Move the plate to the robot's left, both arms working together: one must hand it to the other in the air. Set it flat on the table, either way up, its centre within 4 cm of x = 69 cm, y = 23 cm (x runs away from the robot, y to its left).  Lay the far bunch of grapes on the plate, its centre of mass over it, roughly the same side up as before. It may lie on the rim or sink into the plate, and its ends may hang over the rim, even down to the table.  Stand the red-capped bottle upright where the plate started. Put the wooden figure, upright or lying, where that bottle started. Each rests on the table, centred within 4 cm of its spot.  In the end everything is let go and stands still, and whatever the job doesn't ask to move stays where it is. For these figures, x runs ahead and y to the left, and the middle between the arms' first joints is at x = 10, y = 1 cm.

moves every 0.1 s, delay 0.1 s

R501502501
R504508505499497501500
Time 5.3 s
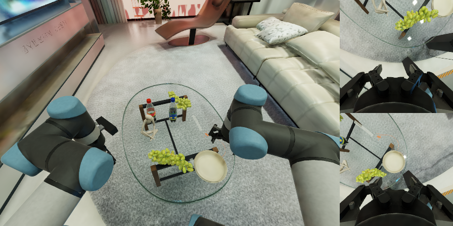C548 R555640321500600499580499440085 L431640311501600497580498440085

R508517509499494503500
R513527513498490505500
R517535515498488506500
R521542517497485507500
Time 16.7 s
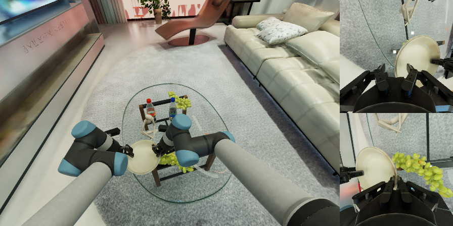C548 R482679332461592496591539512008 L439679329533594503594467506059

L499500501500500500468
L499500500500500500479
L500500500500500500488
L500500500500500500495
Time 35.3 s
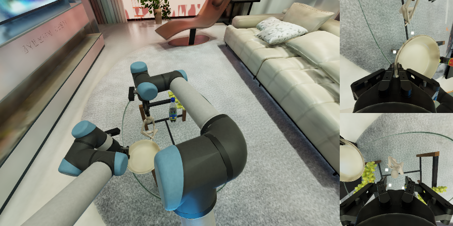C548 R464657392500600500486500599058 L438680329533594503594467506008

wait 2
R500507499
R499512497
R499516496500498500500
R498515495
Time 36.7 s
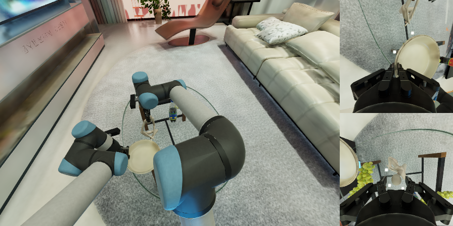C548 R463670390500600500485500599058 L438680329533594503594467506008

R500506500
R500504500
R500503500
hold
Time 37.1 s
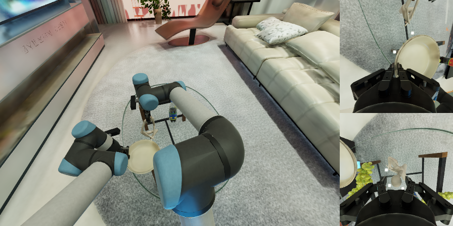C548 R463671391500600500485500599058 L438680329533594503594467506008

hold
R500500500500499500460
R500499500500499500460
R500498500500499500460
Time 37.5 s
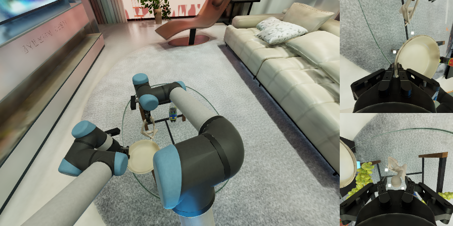C548 R463672391500600500484500599048 L438680329533594503594467506008

R500498500500500500460
R500498500500500500470
R500497500500500500470
R500490500500500500470
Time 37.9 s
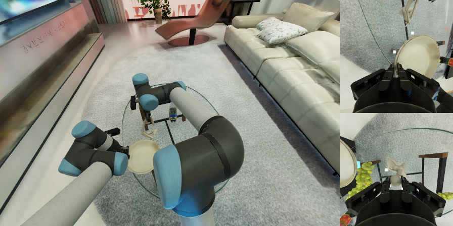C548 R463672390500600500484500599030 L438680329533594503594467506008

R500483500
R500475500
R500471500
R500478501
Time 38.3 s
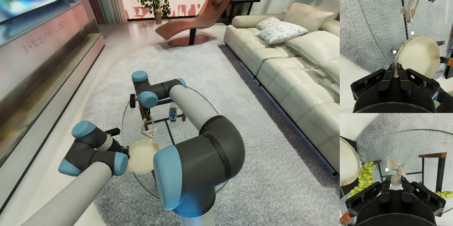C548 R464667390501600499484501599030 L438680329533594503594467506008

R500487501
R500494501
R500494501
R500494501
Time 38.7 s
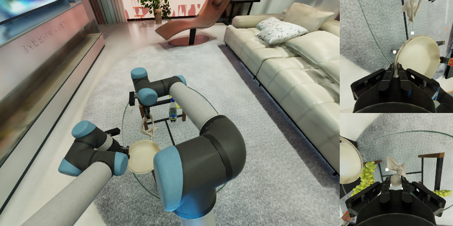C548 R463664390500600499484501599030 L438680329533594503594467506008

R500495500
R500497500
hold
hold
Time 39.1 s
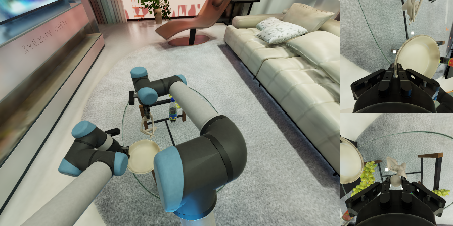C548 R463663390500600500484500599030 L438680329533594503594467506008

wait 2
R500499504
R499498516
R497498532500502500490
R497501545
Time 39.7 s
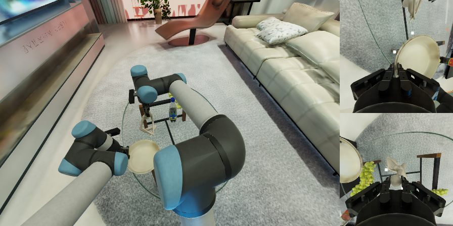C548 R463661394500600500484500599030 L438680329533594503594467506008

R499503551499503500490
R501506553499503500490
R503508550499504500490
R504511543499503500490
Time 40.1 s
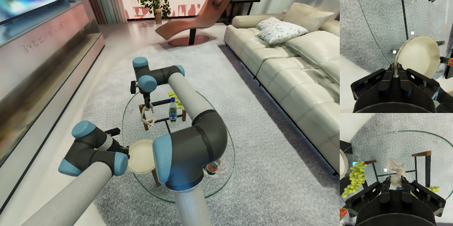C548 R463660412500600501488499599030 L438680329533594503594467506008

R504511532499503500490
R503510520
R502508508
R501507502
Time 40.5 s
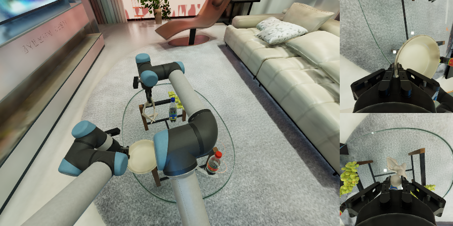C548 R464661423500600501490499600030 L438680329533594503594467506008

R501507500
R500505501
R500506501
R500505501
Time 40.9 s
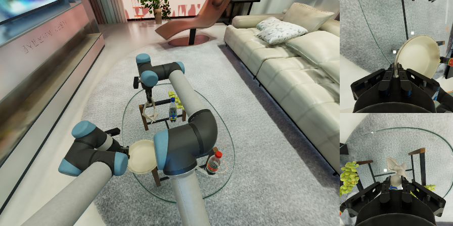C548 R464662423500600500491500600030 L438680329533594503594467506008

R501504500
R501503500
R500502500
hold
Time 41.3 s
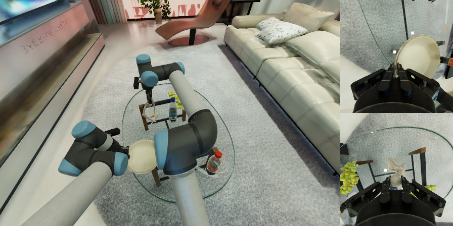C548 R464663423500600500491500600030 L438680329533594503594467506008

hold
R500506500
R500511500
R500514500
R500512500501500499490
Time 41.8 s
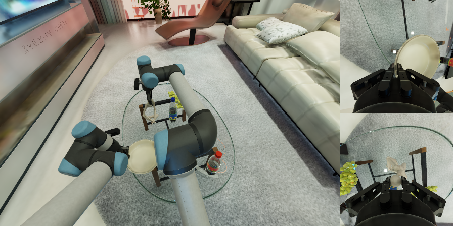C548 R464666423500600500491500600030 L438680329533594503594467506008

R500510500
R500507499
R499503499
R499501499
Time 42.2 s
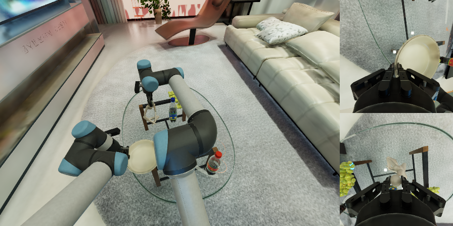C548 R464670423501600500491500600030 L438680329533594503594467506008

R499498500
R499497500
R499497499
R499497499
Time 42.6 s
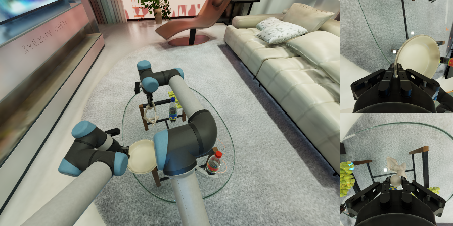C548 R464671423501600500491500600030 L438680329533594503594467506008

R500498499500500500532
R500498500500500500532
R500499500500500500532
R500499500500500500523
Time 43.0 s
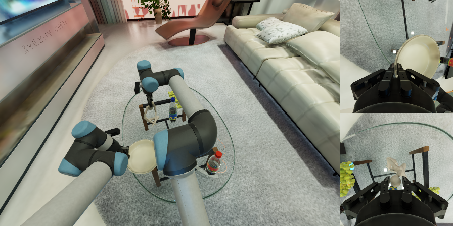C548 R464671423501600500491500600045 L438680329533594503594467506008

R500491500500500500510
R500482500
R501468498500500500523
R502461496500500500523
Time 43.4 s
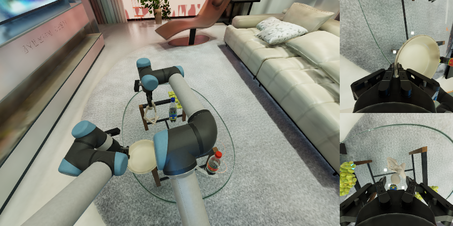C548 R464667423501600500491500600063 L438680329533594503594467506008

R509459486500500500522
R516462477500500500509
R519469473
R517475477
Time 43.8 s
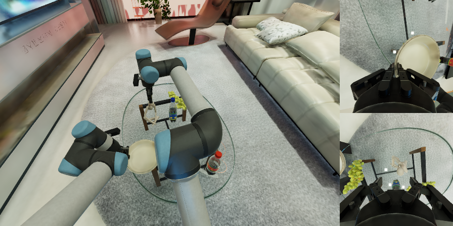C548 R467653417501600500491500600085 L438680329533594503594467506008

R510487487
R505494495
hold
hold
